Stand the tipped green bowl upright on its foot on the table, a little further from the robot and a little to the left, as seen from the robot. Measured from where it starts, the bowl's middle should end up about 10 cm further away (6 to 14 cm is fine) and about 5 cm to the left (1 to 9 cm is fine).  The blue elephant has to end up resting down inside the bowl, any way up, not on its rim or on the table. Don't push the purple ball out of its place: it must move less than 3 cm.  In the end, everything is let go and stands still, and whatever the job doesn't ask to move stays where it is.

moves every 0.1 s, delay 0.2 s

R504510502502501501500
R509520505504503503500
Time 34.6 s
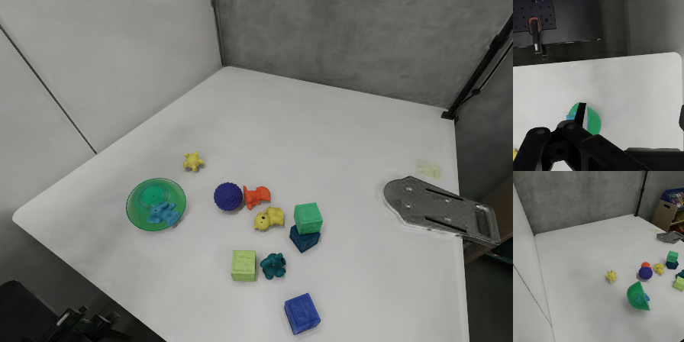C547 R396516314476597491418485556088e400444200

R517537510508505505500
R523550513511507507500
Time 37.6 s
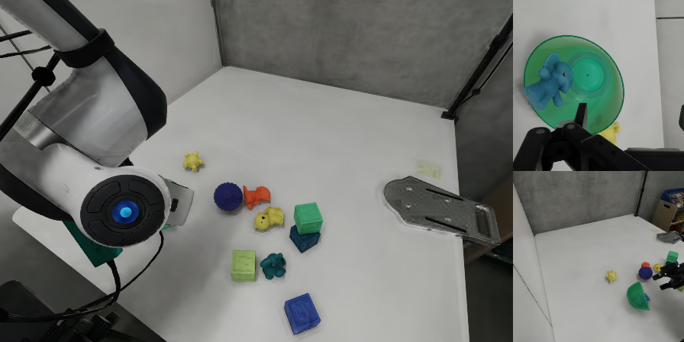C547 R429600339454563562463423551088e425454259

hold
R498505506500500499460
R496509511499500499460
R492517519499499499463
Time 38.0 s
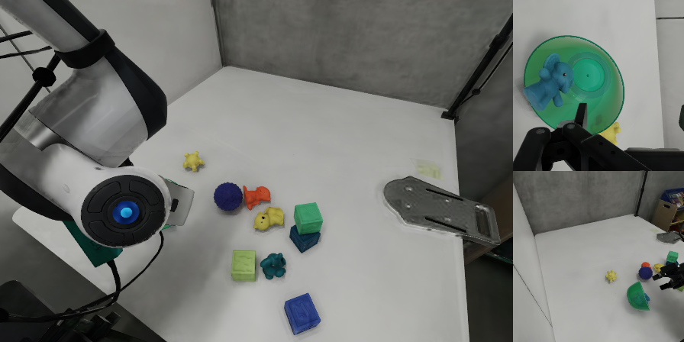C547 R429601339454563562463423551086e425454259

R487524526498498499473
R484530530498497499483
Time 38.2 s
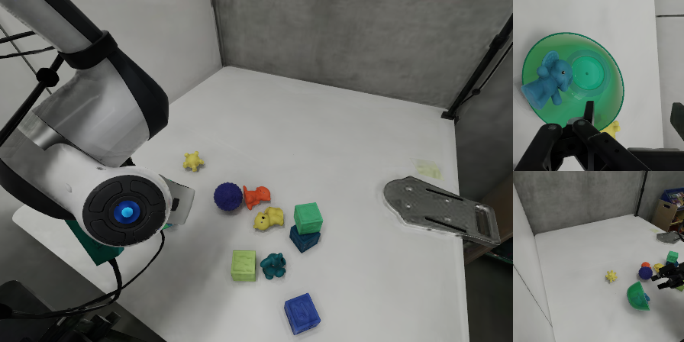C547 R429601340454563563463422551070e425455260

R482534531498498499493
R484532527498498499500
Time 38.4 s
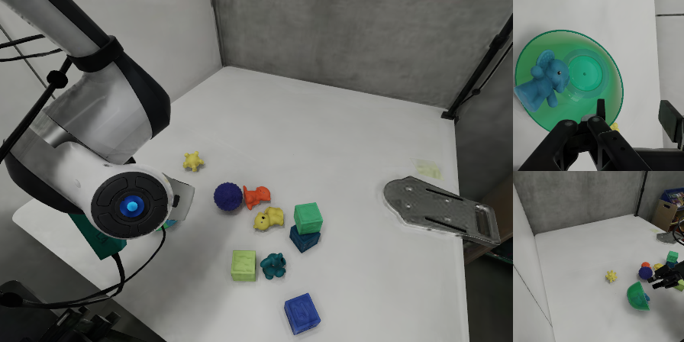C547 R427603344454563563463422550051e425457263

R487529522498499498500
R491522516498499498500
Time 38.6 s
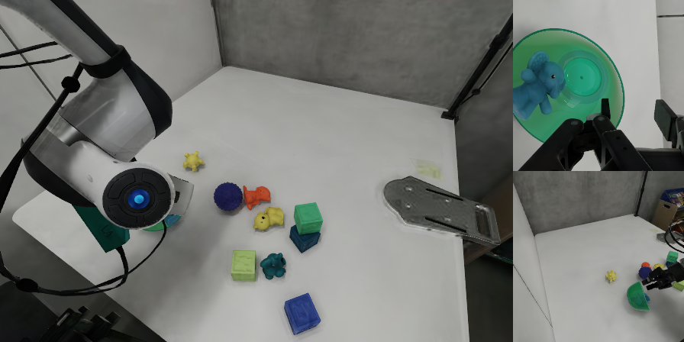C547 R425607348453562562462422550048e425460268

R494516512498500498500
R497510507498500498500
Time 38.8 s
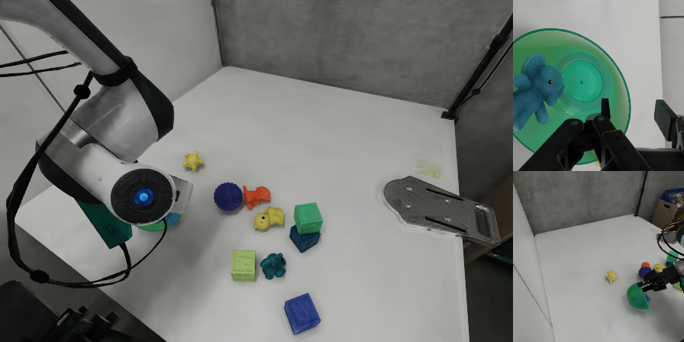C547 R423611351452562562462422550048e425464272

R498506504498500498500
R499503502498500497500
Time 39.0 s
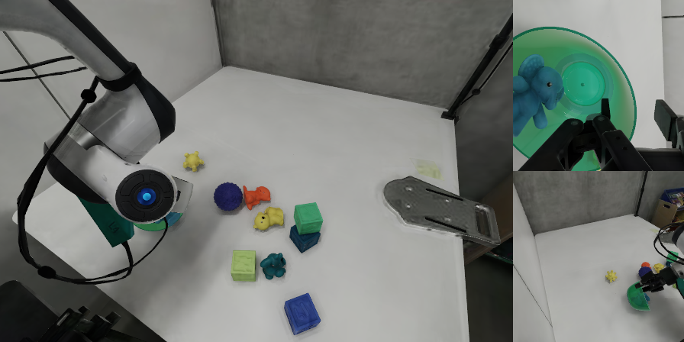C547 R422613353452562562462422550048e425466274

R499502500498500498500
R498502500498500498500
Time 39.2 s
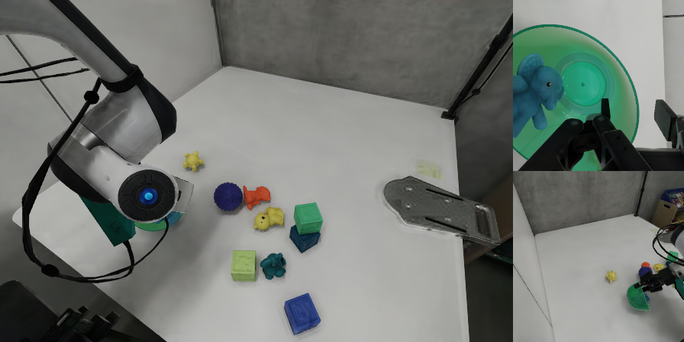C547 R422614354452562562462422550048e425466275

R498502499498500498500
R498502499
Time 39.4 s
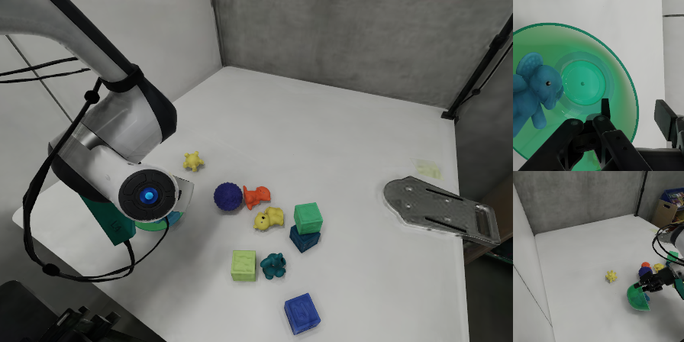C547 R422614354452562562462422550048e425467275

hold
hold
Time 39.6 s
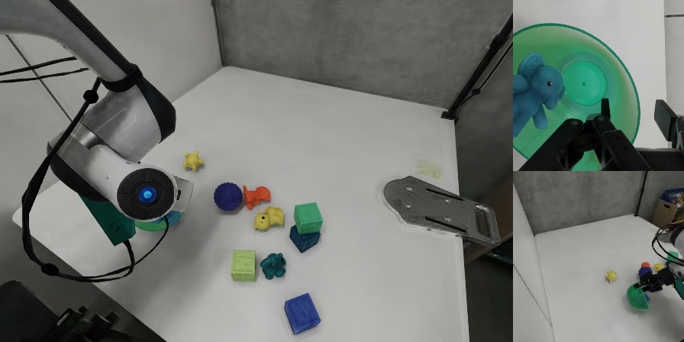C547 R422614354452563561462423550048e425467275

hold
hold
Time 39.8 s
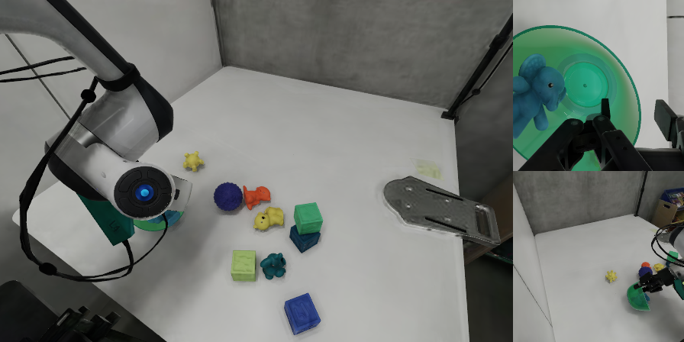C547 R421615354453564560461423551048e424467275

hold
hold
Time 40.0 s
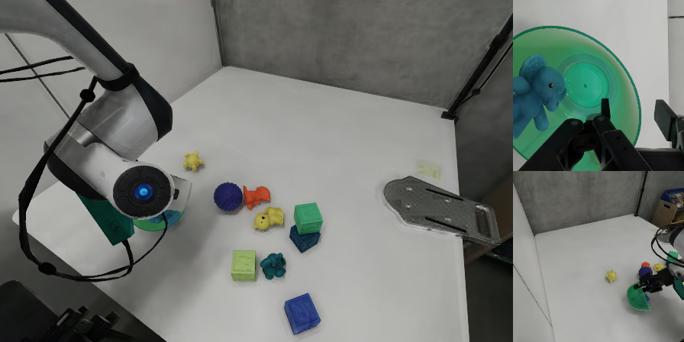C547 R421615354453564560461423551048e424467275

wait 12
R500499500500500500460
R500499500500500500460
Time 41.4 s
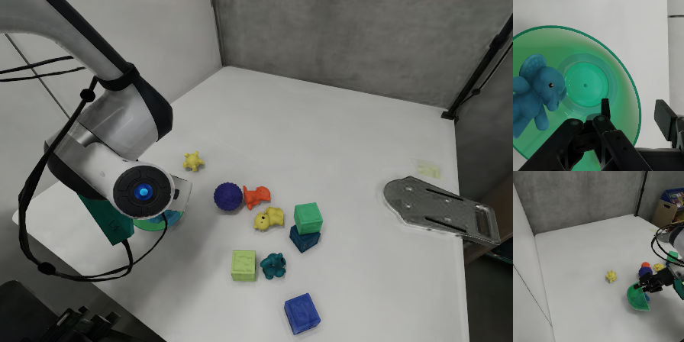C547 R421615354453564560461423551048e424466275

R500499500500500500460
R499500499500500500465
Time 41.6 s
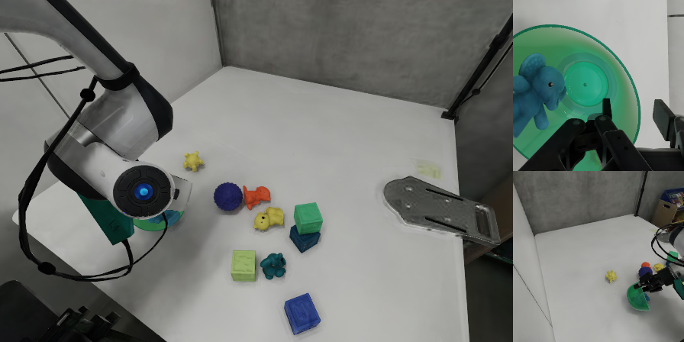C547 R421615354453564561461423551040e424466275

R499500499500500500474
R499500499500500500484
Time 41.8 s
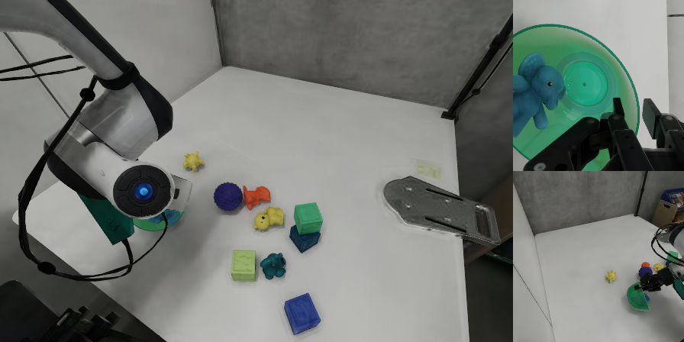C547 R421614354453564561461423551021e424466275

R499500499500500500494
R500502498
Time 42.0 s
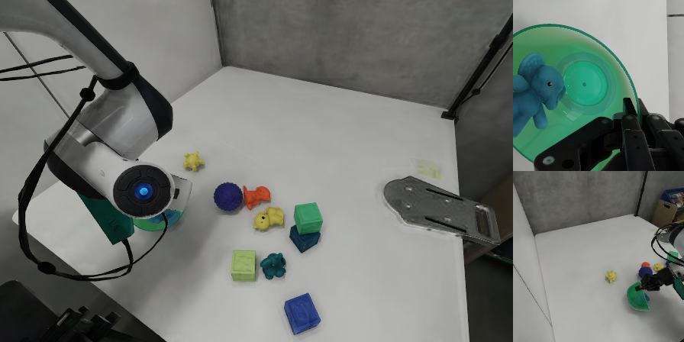C547 R421614354453564561461423551005e424466275

R500502498
hold
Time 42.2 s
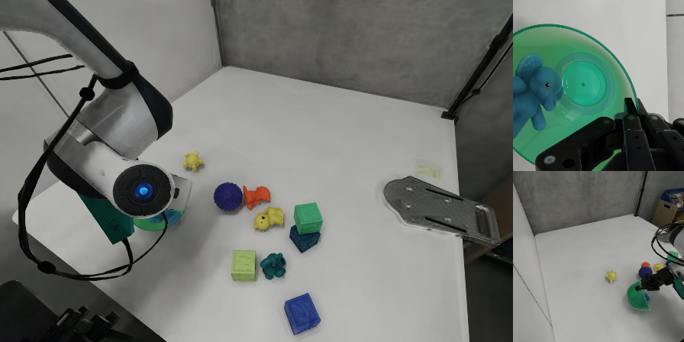C547 R421614354453564561461423551004e424466274

hold
hold
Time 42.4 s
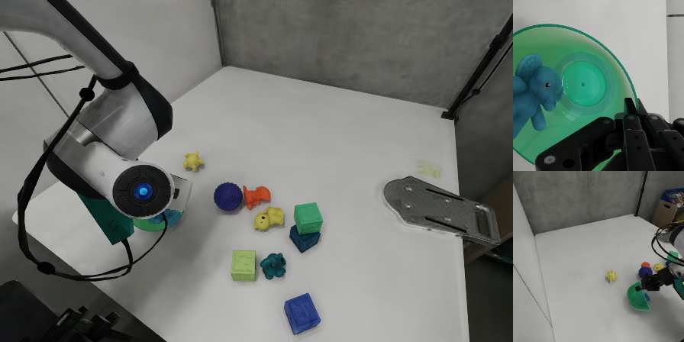C547 R421614354453564561461423551004e424466274

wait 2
R498498501497499497496
R497496503493498495496
R493493506487495490496
R489489511482492486496
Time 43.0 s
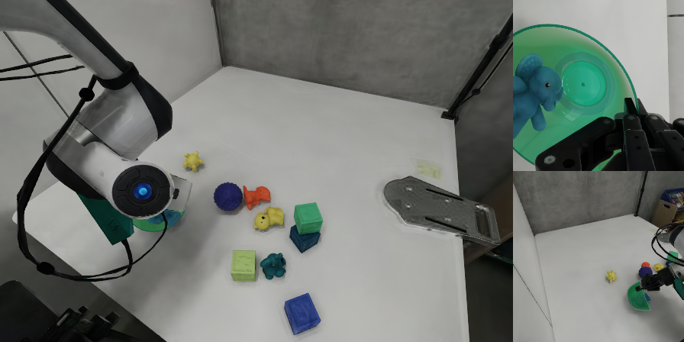C547 R422614354454565560461424552004e424466274

R484487517478490481496
R481487522476489477496
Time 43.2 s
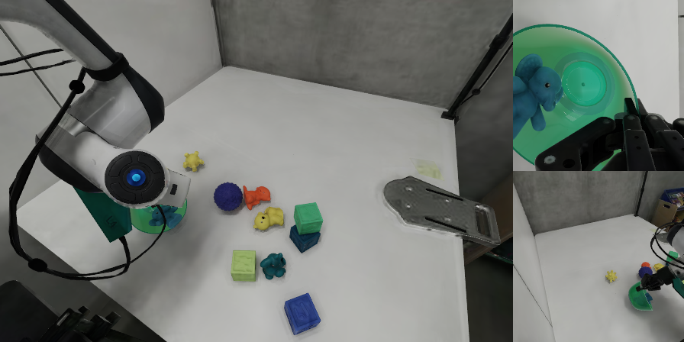C547 R422615353456571555456430556004e422465274

R482494522477490477496
R486499519482493481496
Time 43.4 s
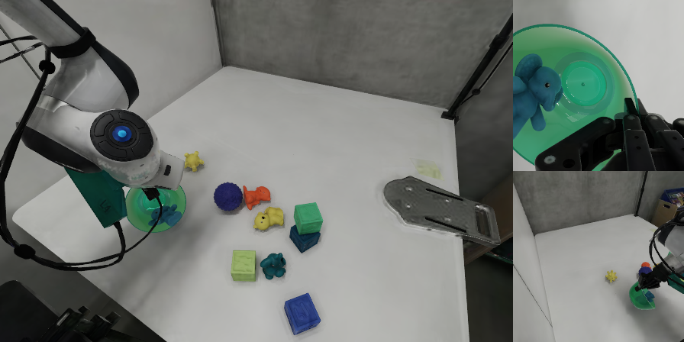C547 R420613354460581543447442562004e417464273

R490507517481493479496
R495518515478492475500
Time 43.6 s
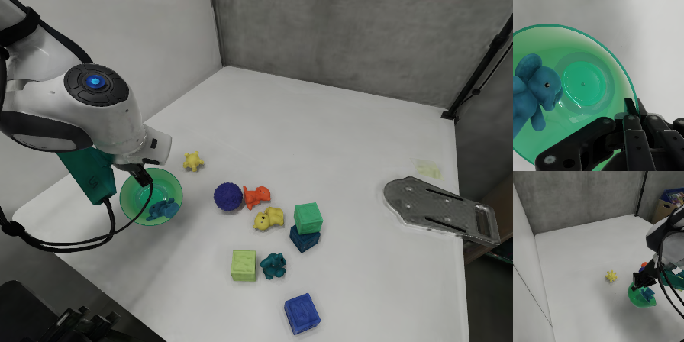C547 R416611357468590531438455564002e412463273

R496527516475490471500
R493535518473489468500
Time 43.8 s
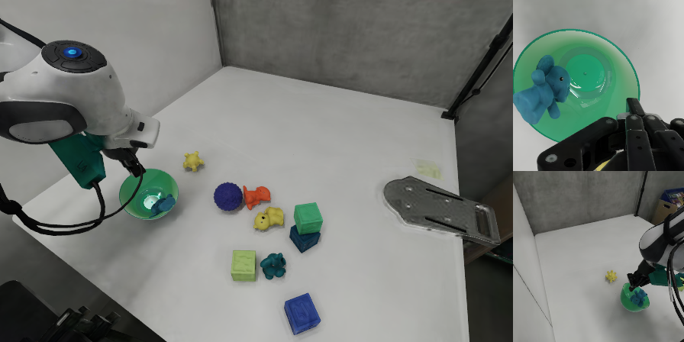C547 R414610359476594522432467565000e406464273

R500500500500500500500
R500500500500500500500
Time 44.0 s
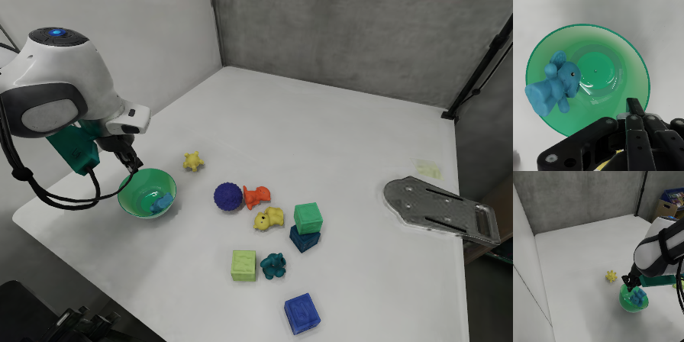C547 R412612361487599509425484565000e399467275

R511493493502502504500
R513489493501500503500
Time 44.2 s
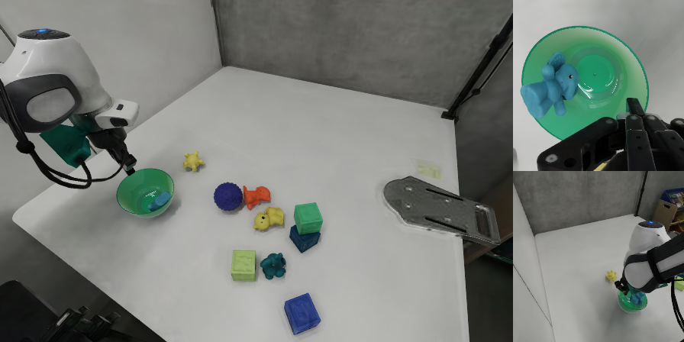C547 R408616363494600504423492564000e393470277

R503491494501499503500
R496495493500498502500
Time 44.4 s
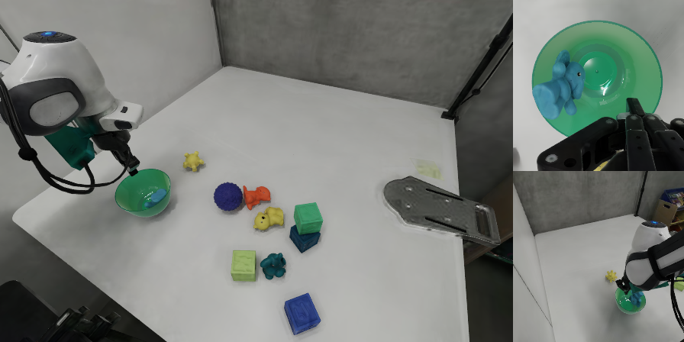C547 R411615363493600506425491565000e394470277

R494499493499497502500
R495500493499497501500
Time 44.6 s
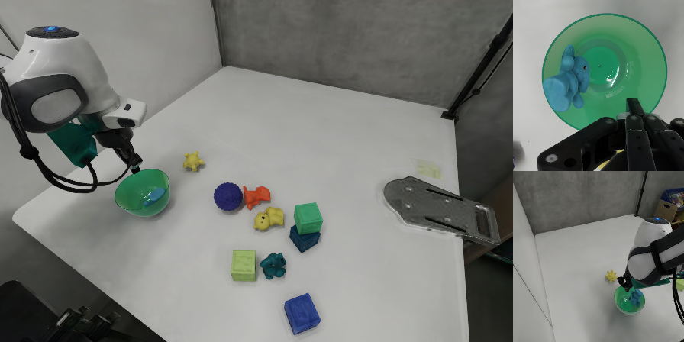C547 R413613363492599507425490566000e395469277

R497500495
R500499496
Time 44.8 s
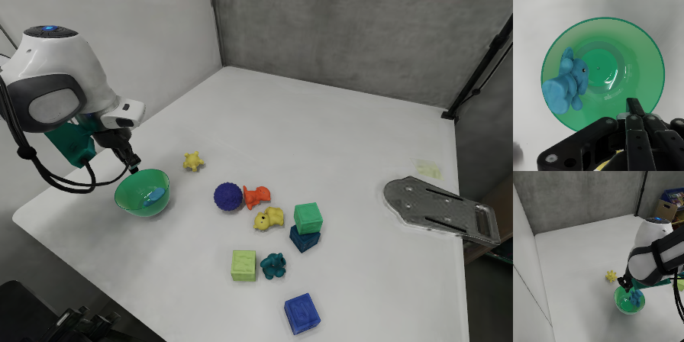C547 R412613362492599506425489565000e396468276

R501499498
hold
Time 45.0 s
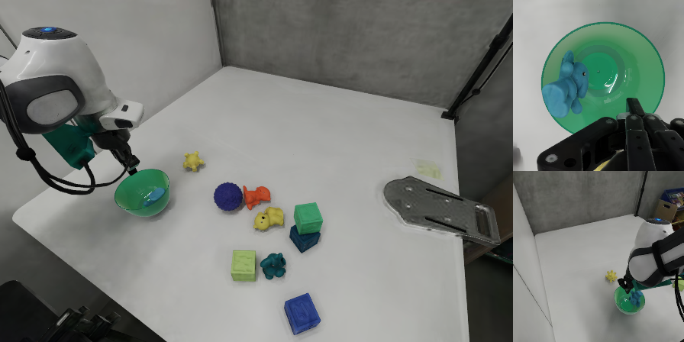C547 R411614361491599506424489564000e396468276

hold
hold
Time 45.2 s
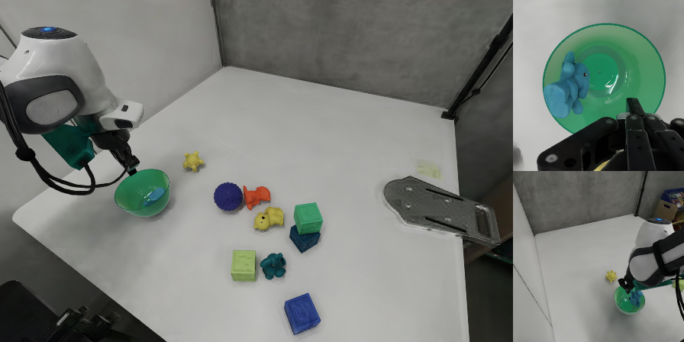C547 R411613361491599506424489564000e396468276

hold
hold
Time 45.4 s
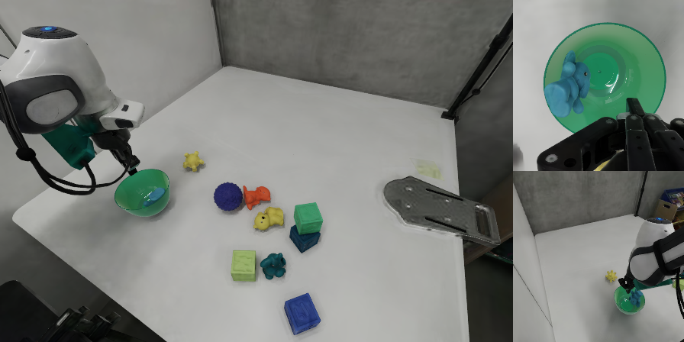C547 R412613361491599506424489564000e396468276

R491500503500500500539
R484500505499500499539
R471501509497496495537
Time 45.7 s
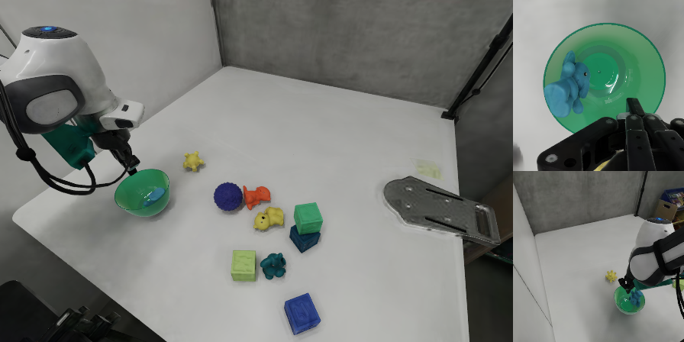C547 R411613361491599506424489564001e396468276

R462503513494494491527
R465510514491489485518
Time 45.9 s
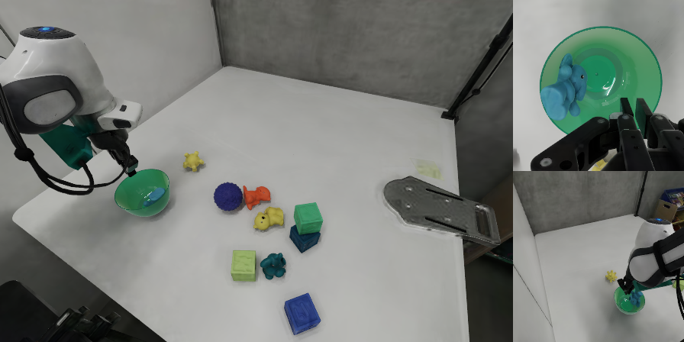C547 R409613361490599506423489563016e395468276

R474520514488486479509
R492534511489486478500
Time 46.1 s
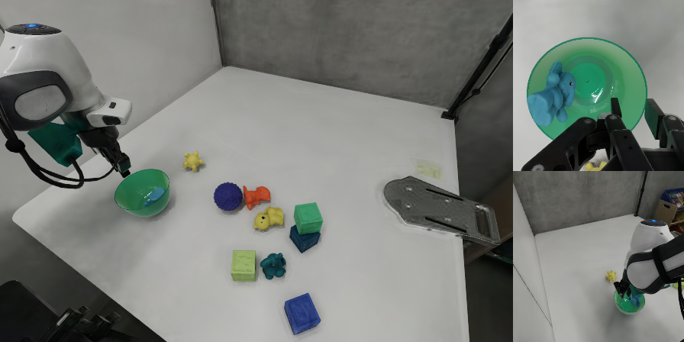C547 R403612361492600503420492560034e392468275

R505545510490488478500
R514546510493492483500
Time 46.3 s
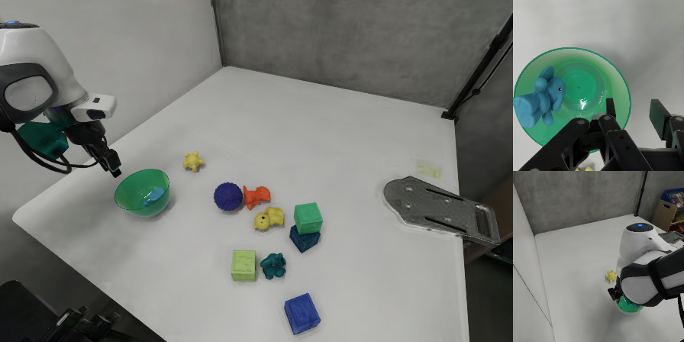C547 R397614361500600497415501553039e387471276

R517542510495495486500
R516532510497497490500
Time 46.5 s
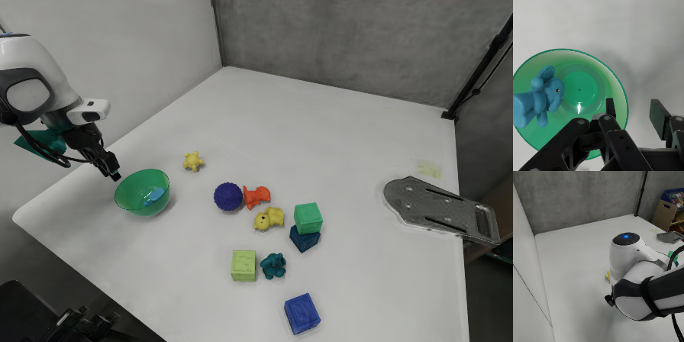C547 R396619361508599493413510548039e382476278

R513522510499499492500
R509513510500499494500
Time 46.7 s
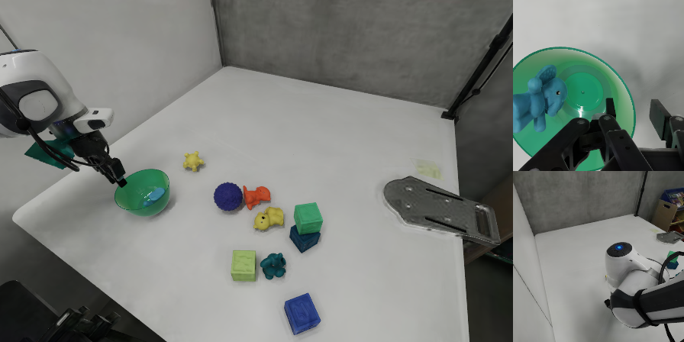C547 R397625361512599490412515545039e380481281

R507507511500500495500
R507504511501500495500
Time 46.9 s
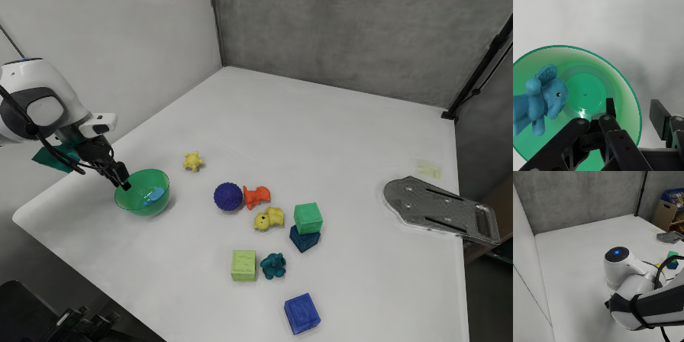C547 R398628361514598490412517544039e379483282

R507503510501500495500
R507504509500500495500
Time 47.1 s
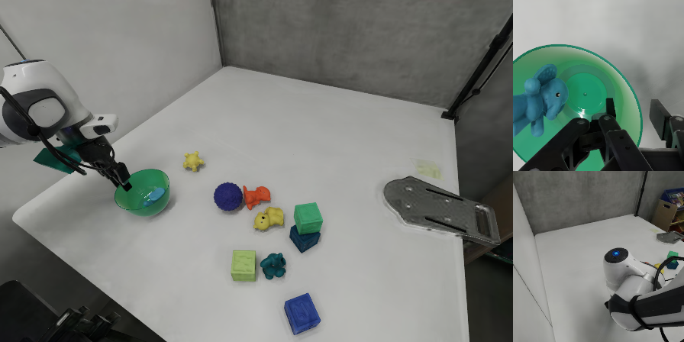C547 R398629361514598490412517544039e379484282

R507504508500500495500
R505504507500500496500
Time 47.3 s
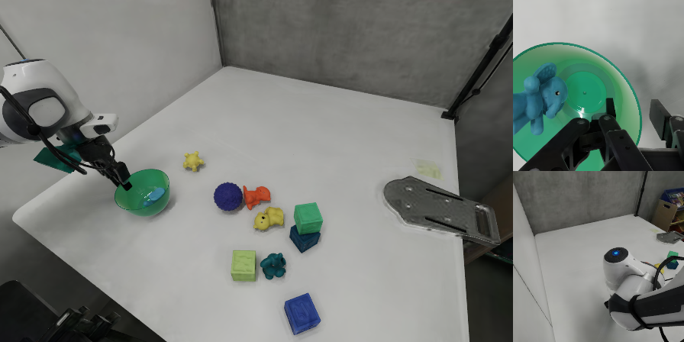C547 R398629362514598490412517544039e379484282

R503504504500500497500
R501502502
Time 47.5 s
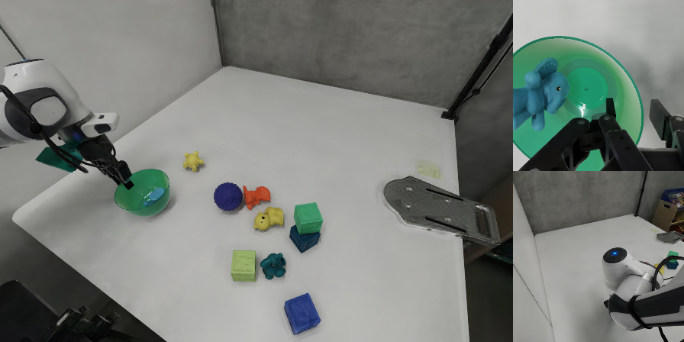C547 R399629363516598490412519544039e379485283

hold
R499499499
